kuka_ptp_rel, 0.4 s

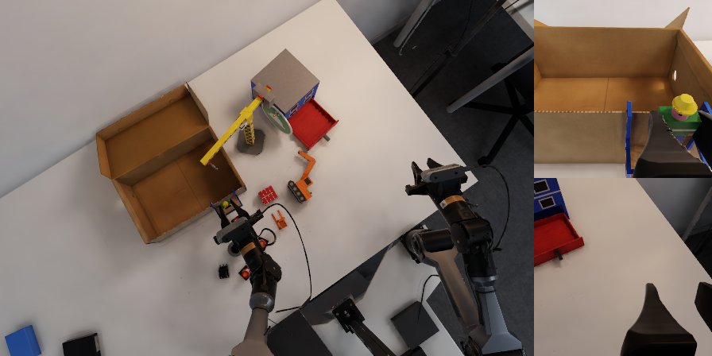R joints -23 30 -28 4 39 -5, 192 -367 217, 73 -32 -61, -36 -93 6, 34. L joints -47 100 -41 -58 -47 33, 393 114 136, 93 -4 -35, -4 -100 -1, 27. Camera 270 65 1088, 13 -9 -99, -56 -83 0

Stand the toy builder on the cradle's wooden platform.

L: PTP_REL {A1 0.04, A2 3.96, A3 1.23, A4 4.05, A5 -2.85, A6 -5.92}
L: GRIP(0.0)
